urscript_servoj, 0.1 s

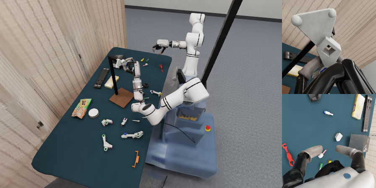R joints -2 -53 2 -105 -99 89 -4, 283 -375 238, 48 30 -82, 84 8 53, 27, tips 14 95 119, 4 121 150, -8 77 94, -25 82 78, -43 76 77. L joints -52 -104 -28 -62 120 88 73, 438 4 389, 88 -46 -13, -26 -69 68, 23, tips 18 95 116, 44 116 141, 34 76 79, 51 74 70, 61 81 51. Camera 133 785 1053, 15 -63 -76, -97 -24 0
servoj([-0.0361, -0.9279, 0.0280, -1.8345, -1.7272, 1.5484, -0.0707]) # right
rq_move(189) # right
set_thumb([0.014, 0.095, 0.119]) # right
set_index([0.004, 0.121, 0.150]) # right
set_middle([-0.008, 0.077, 0.094]) # right
set_ring([-0.025, 0.082, 0.078]) # right
set_little([-0.043, 0.076, 0.077]) # right
servoj([-0.9134, -1.8146, -0.4813, -1.0871, 2.1024, 1.5442, 1.2766]) # left
rq_move(196) # left
set_thumb([0.018, 0.095, 0.116]) # left
set_index([0.044, 0.116, 0.141]) # left
set_middle([0.034, 0.076, 0.079]) # left
set_ring([0.051, 0.074, 0.070]) # left
set_little([0.061, 0.081, 0.051]) # left

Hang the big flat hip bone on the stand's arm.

rq_move(170) # right
set_index([0.004, 0.120, 0.150]) # right
servoj([-0.9235, -1.8213, -0.4862, -1.0654, 2.0979, 1.5464, 1.2655]) # left
rq_move(255) # left
